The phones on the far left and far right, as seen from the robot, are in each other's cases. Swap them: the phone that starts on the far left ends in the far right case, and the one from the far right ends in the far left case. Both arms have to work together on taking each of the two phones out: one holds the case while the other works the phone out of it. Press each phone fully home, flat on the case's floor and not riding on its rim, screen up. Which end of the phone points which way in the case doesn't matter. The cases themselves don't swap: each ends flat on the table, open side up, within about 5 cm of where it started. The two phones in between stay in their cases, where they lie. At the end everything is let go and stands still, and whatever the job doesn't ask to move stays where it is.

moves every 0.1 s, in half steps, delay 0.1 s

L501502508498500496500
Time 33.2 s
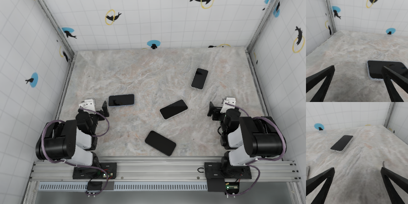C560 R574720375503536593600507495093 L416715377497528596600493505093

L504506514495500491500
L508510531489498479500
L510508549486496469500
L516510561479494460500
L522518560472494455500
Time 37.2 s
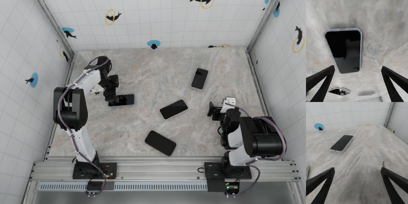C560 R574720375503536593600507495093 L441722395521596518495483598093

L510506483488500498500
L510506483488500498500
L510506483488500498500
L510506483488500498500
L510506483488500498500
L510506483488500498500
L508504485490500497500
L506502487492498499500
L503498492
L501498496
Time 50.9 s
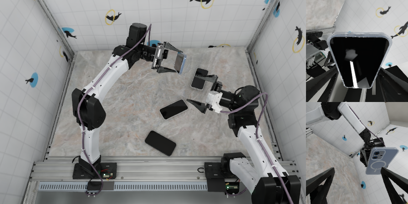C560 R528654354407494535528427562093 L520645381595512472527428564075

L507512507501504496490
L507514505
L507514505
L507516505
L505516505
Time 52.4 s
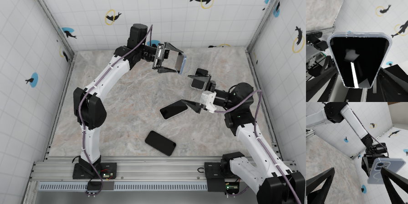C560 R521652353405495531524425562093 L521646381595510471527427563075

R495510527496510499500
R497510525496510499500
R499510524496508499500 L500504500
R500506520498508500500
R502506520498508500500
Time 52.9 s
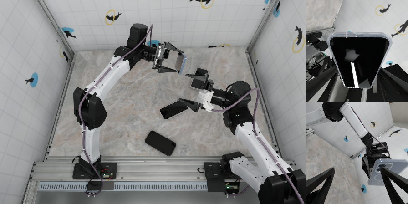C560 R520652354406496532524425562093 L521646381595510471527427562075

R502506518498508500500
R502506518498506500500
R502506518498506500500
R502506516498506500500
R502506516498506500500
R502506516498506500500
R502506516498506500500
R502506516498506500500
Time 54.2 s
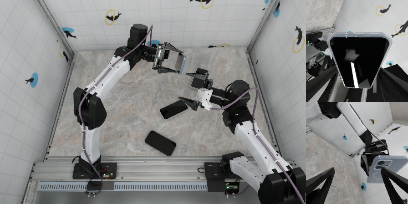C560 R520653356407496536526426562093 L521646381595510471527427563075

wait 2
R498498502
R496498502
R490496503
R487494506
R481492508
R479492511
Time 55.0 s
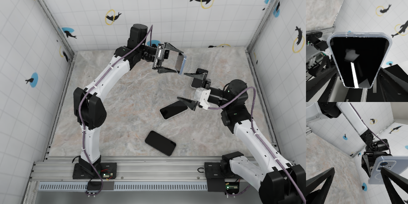C560 R518654357406497535526427563093 L521647381595510471527427563075

R485490510
R487490510
R485490508 L506500497
R481490508 L507500495
R481492506 L509500495
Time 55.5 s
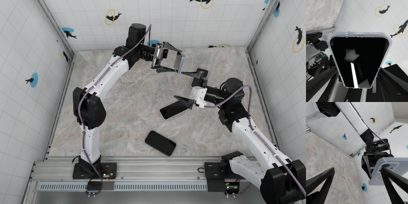C560 R516654358407498536526427563093 L519646382595510471526427563075

R481490506 L513502492
R478490505 L517502490
R482488502 L519502490
R484486500506496501500 L519504490
R488488499506496501500 L523504487
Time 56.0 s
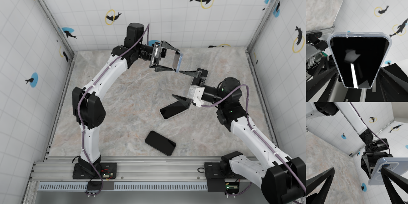C560 R514653359407497538527426562093 L518646383595509471526427563075

R488488498506496501500 L523504487
R488486498506496501500 L524504485
R490488497504496501500 L524504485
R490488497504496501500 L524504485
R489488495504496501500 L524504485
R489488495504496501500 L524504485
R488488498504496501500 L524504485
R488490498504496501500 L524504485
R490490497504496501500 L524504485
R490490497504496501500 L524504485
R490490497504494501500 L522504485
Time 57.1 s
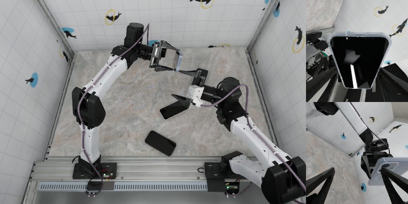C560 R514653359408497538527426562093 L517646383595509472526427563075

R490490497504494501500 L524504485
R489488495504496501500 L524504485
R488488498504496501500 L524504485
R486488498504496501500 L522504485
R482490500504494501500 L524504485
R482488500504494501500 L524504485
R482488500504496501500 L524504485
R484488498504496501500 L524504485
R485488496504496501500 L526506483
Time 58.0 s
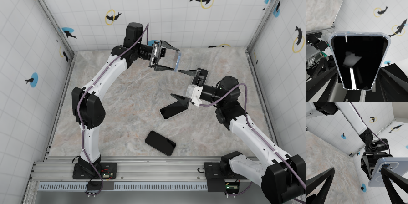C560 R513653360407498538527426562093 L517646384596509472525427563075

R487488496504496501500 L526504483
R490490497504496501500 L526504483
R490492497 L526504483
R490494499 L526504483
R490494499 L526504483
R490494499 L526504483
R490494499 L526504483
R490494499 L526504483
R490494499 L526504483
R490494499 L526504483
R490494499 L526504483
R492494499 L526504483
R496494497 L526504483
R501494494 L526504483
R515498490500496504500 L526504483502502504490
R527500487500494504500 L526504483503500506490
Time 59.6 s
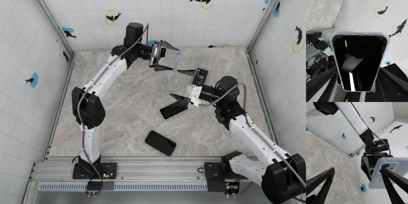C560 R512653360407498537527426562093 L517646384596509472525427563075

R540502479500494504500 L524504483503494510490
R549500474501496506500 L520500485504490514490
R535500471501494506500 L504496500505488509490
R530498468503490506500 L488488514507484509490
R531494470505492505500 L478484519509482509490
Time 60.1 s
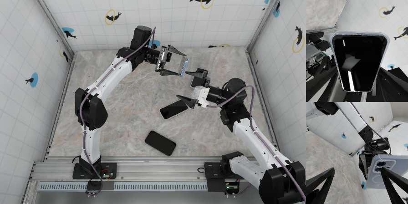C560 R519654359407497538527427563093 L523649379595514471530429564075

R534492470505494505500 L476480517509482509490
R522492469504492503500 L477474513509486505490
R517500472502490502500 L477466511510488501490
R515508474498492502500 L477460509512490499490
R519510475498492502500 L477458507512492499490
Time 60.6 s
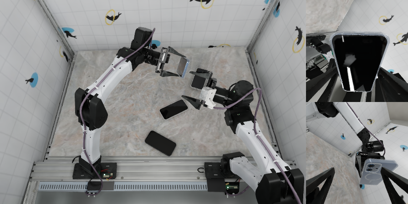C560 R524652357407495537529426561093 L523652381595519476530432567075

R519510473498492502500 L476458505512494497490
R513508476500492502500 L476456505512494497490
R511508476498494502500 L478454505512494497490
R511508476498494502500 L478454505512494497490
R510508481 L478454505512494497490
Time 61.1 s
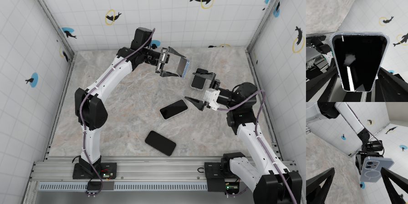C560 R526653356407494537529426561093 L523652381595519476531432567075

R506508483 L478454505511494495490
R502510484498494500500 L478454505511494495490
R502510486 L478454505511494495490
R504510485 L478454505511494495490
R504510487 L479454507511494495490
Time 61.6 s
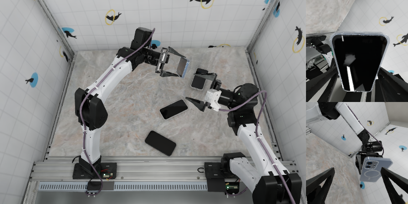C560 R527652355407494536528426561093 L523652381595520476531432567075

R504510487 L478454505511494495490
R502510488 L478456505511494495490
R502510488 L480456504511494495490
R502510488 L478456505511494495490
R502510488 L480456504511494495490
R502510488 L478456505511494495490
R503508490 L480456504511494495490
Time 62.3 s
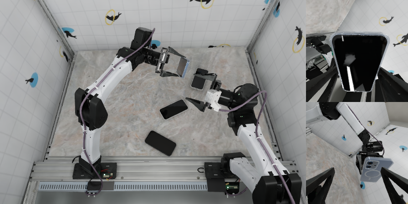C560 R527653355407494535528426561093 L523652381595520476531432567075

R503504492 L478456505511494495490
R501500496 L480456504511494495490
L478456505511494495490
R500500500 L500500500500500500490
hold
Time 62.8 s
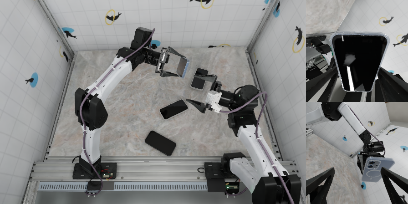C560 R527653354406494534527427562093 L523652381595520476531432567075

hold
L495498505
L491498509
L491498509
L491498509
L491498509
R502500500 L491498509
L491498509
L493498509
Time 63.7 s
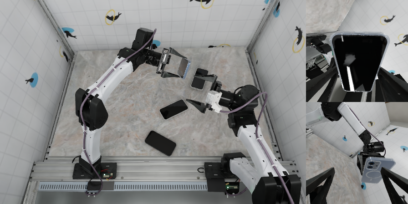C560 R527653354406494534528427562093 L524652379595520475532432567075

L495498505
L495498505
L495498505
L495498505
L495498505
L495498505
L495498505
L495498505
L497498504
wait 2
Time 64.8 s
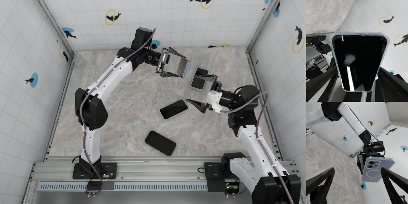C560 R527653354406494534527427562093 L524652380595520476531432567075

hold
L496488500504498500490
L486466502510496497490
L480456502511496495490
L482456500511496495490
L487456496512498497490
L493458489512498497490
L495460489512500497490
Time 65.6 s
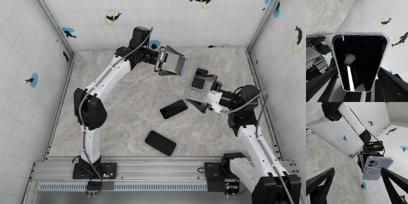C560 R527653354406494534527427562093 L522652382596520478529432567075

L495464489510500497490
L497464488510500497490
L497464488510500497490
L497464488510500497490
L495464489510500497490
L497464488510500497490
L497464488510500497490
L497464488510500497490
L495464489510500497490
L495464489510500497490
L497466488510500497490
L497470490508500497490
L497472490506500497490
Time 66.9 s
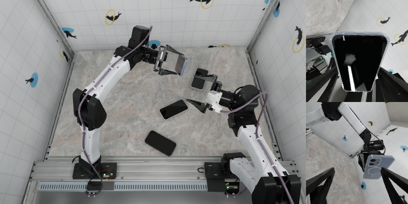C560 R527653354406494534527427562093 L521650382596520479529431566075

L497474490506500497490
L497474490506500497490
L497474490506500497490
L497476492506500497490
L499476492506500497490
L499478492
L499482494
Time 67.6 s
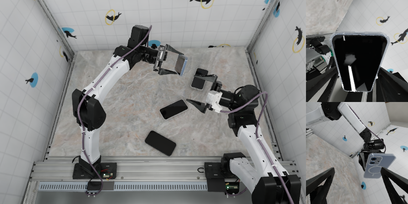C560 R527653354406494534527427562093 L521649381596519479529430565075

L499484494
L500484496
L500484496
L499484494
L500484496
L500484496
L499484494
L500484496
L500484496
L500486496
R496500502 L500484496
R491500505 L500486496
R481500508 L500484496
R476498515 L499484494
R472498520 L499484494
R483496522 L500486496
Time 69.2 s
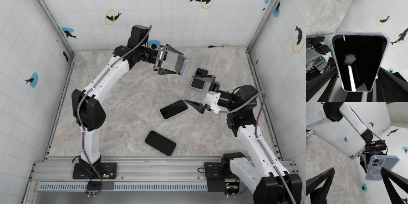C560 R525654353405494532526427563093 L521649381596519479528430565075

R485490524502506502500 L500486496
R485488524504508501500 L500486496
R480482521506506501500 L500486496
R482480520506506501500 L500486496
R485478522508506499500 L500486496
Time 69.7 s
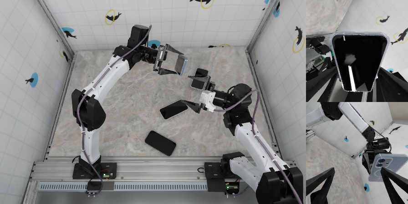C560 R522656355406495533526429565093 L521649381596519479528430565075

R489478522508506499500 L501488496
R490478517508504499500 L502490498
R494484515504504500500 L502494498
R494486515 L502494498
R494486513 L502496498
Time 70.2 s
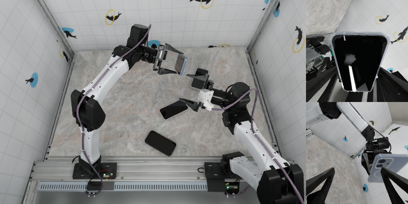C560 R521655356406494533527428564093 L521647381596519479528429564075

R494486513 L502496498
R494486513 L502496498
R496486513 L502496498
R496486513 L502496500
R495490511
R497494508
R497494508
R497494508
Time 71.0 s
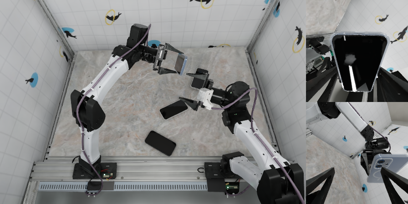C560 R521654356406494534527427563093 L521647381596519479528428564075

R497494508
R497494508
R497494506
R499496504
hold
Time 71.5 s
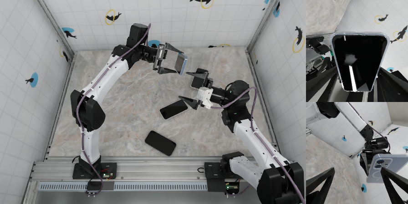C560 R520653357406494534528427562093 L521646381596519479528428564075

hold
L500504500
R498500500
R494500501 L500504500
R488500503
R484498504
